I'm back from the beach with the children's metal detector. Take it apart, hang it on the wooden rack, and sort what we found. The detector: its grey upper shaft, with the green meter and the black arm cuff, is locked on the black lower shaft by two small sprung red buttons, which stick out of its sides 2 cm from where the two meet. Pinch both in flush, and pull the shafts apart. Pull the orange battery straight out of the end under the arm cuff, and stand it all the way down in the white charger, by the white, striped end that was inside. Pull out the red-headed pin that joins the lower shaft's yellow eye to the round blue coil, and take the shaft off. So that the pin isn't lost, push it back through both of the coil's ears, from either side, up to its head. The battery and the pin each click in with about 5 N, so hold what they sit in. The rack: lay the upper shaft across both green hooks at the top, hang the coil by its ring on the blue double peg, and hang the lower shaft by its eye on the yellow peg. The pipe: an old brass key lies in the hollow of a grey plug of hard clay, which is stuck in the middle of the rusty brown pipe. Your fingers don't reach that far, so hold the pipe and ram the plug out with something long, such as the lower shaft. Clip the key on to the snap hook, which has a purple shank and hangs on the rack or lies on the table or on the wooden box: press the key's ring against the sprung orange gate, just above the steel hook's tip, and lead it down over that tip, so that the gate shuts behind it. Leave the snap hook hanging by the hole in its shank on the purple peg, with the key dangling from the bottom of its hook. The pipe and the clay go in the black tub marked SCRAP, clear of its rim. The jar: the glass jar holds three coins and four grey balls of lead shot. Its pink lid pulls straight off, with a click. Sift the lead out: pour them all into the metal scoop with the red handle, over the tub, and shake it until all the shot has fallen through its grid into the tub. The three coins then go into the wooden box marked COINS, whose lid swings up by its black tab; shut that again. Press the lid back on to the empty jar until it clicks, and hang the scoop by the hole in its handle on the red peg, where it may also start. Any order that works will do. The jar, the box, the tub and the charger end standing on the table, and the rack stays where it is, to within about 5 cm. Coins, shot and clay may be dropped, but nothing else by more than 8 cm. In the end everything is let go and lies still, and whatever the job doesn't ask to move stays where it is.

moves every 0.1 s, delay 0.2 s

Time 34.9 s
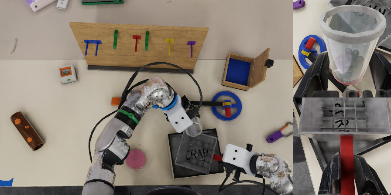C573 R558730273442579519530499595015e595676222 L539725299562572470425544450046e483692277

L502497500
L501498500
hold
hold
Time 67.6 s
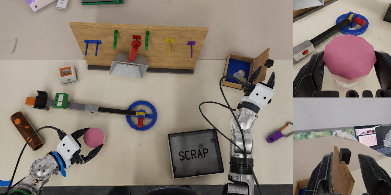C573 R591707334546493589589499454033e566715247 L469726289571539559564500423057e432674233

hold
hold
hold
hold
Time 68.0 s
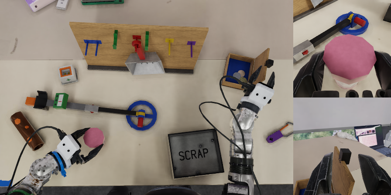C573 R591707334545493589589499454033e566715247 L469726289571539559564500423057e432674233

hold
hold
hold
hold
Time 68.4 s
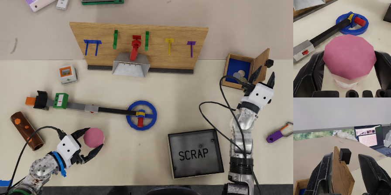C573 R591707334545493589589499454033e566715247 L469726289571539559564500423057e432674233

hold
hold
hold
hold
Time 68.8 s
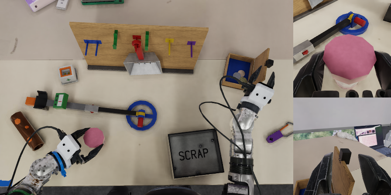C573 R591707334546493589589499454033e566715247 L469726289571539559564500423057e432674233

hold
hold
hold
hold
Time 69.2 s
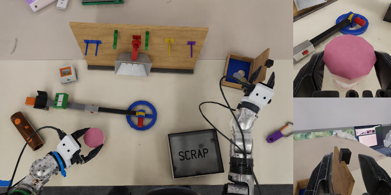C573 R591707334546493589589499454033e566715247 L469726289571539559564500423057e432674233

hold
hold
hold
hold
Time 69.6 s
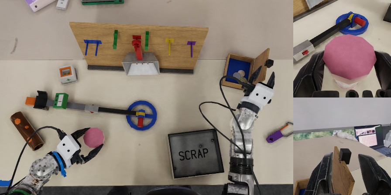C573 R591707334546493589589499454033e566715247 L469726289571539559564500423057e432674233

hold
hold
hold
hold
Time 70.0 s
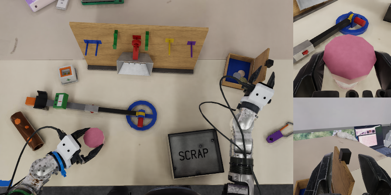C573 R591707334546493589589499454033e566715247 L469726289571539559564500423057e432674233

hold
hold
hold
hold
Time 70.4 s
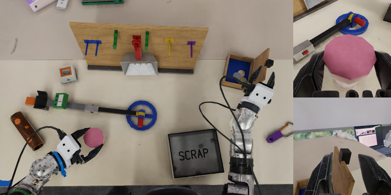C573 R591707334546493589589499454033e566714248 L469726289571539559564500423057e432674233

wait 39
R504505506 L496490502
R509510513 L492481504501499500490
R513510519 L471475513504494501490
R514506520 L455469524510490500490
R512502516 L441466527513486500490
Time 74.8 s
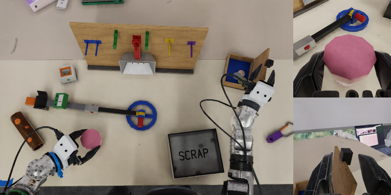C573 R593709338545494589589500455033e566713251 L465725288569543558565498424057e432671233

R508502511 L434467524512484502490
R505501505 L432466518511482502490
R502499503 L431465516511480503490
R487497505495494486500 L431465513511478503490
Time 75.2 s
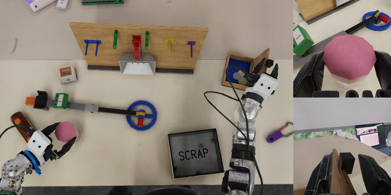C573 R596710342546494589589500454033e566711255 L441717293554540574580504440057e432668233

R472496509490488474500 L430465512511477503490
R461500511484484465500 L428471508510474502490
R457505512482484464500 L426478505509471501490
R459512511480485464500 L428496500505468499490e499521490
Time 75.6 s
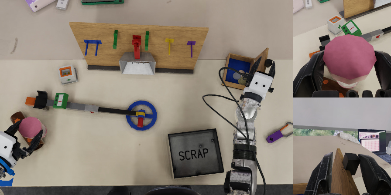C573 R587710344532494595590470468033e569710255 L418711294530536589593508465057e432670231

R461517510479486465500 L431507498501467498490e500527492
R466522509478488465500 L442523499498469497490
R469525509477490465500 L453531502497472495490
R476530507476493465500 L472526501497483497490
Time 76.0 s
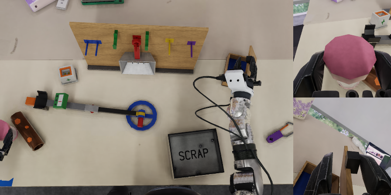C573 R574716347515509598572431495033e570707257 L397719293497536593600500503057e432678230

R481533506475494465500 L483516497497492501490
R490535503476497467500 L491505499500498504490
R496535502478499468500 L494504502502499504490
R500530501482501471500 L496503501501500504490
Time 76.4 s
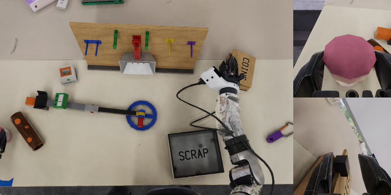C573 R566725349513528595544412519033e569705261 L392726293488539591599497514057e433685233

R502526501486501474500 L497503499
R505515500492502483500 L498502497499500501521
R506506500496502491500 L498502497499499501521
R505501500498501496500 L498501498499499501518
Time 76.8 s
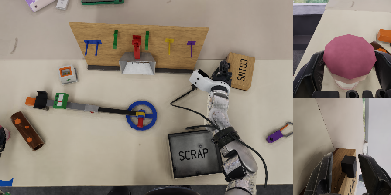C573 R565734350522538590518408535034e565703266 L392726294488537592599499513059e434687234

R504501500 L498493503502500503500
R504501500 L498492504502501502500
R505501499 L498494503
R504501499 L498496501
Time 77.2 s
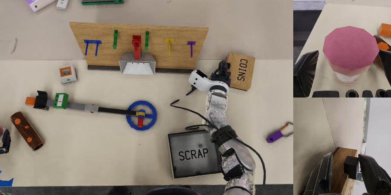C573 R565735350523539589516408536034e564703267 L392728293487539591599499514077e434687234

R504495499502501505500
R503490499503501511500
R502490500504501511500
R498491502503500507500
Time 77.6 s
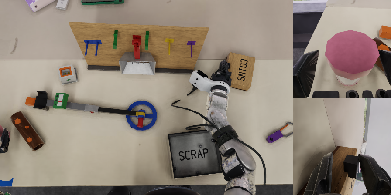C573 R567734349522540589521409536034e565703266 L392727293488538591599500513077e434687234

R498494503503500502500
R497495502
R498495502
R498495502
